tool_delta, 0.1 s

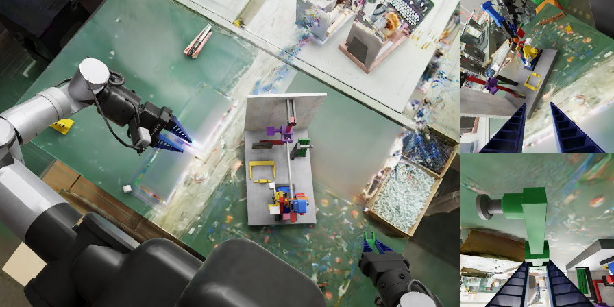R 394 1065 50, 1 81 58, -100 3 -3, 25. L -121 923 290, 76 50 -41, -64 59 -48, 36. Camera 1130, 0 96 28, 100 0 0

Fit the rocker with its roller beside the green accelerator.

R475505481491491476475 L489555479486494499504
